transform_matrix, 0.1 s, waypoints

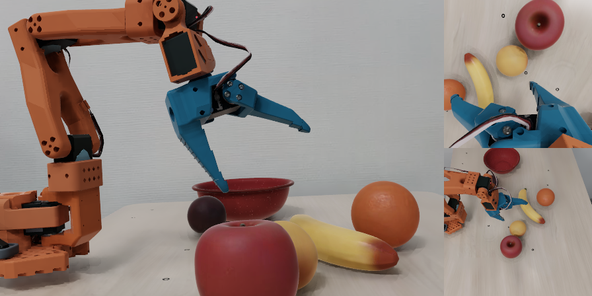R 201 -44 102, 21 -6 -98, -94 -30 -19, 83. Camera 221 -462 139, -9 100 -3, 99 8 -6
matrix: 0.280 -0.936 0.212 0.201 -0.952 -0.299 -0.062 -0.044 0.121 -0.185 -0.975 0.102; gripper: 0.083

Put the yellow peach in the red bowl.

matrix: 0.293 -0.947 0.133 0.203 -0.952 -0.302 -0.050 -0.054 0.087 -0.112 -0.990 0.092; gripper: 0.082
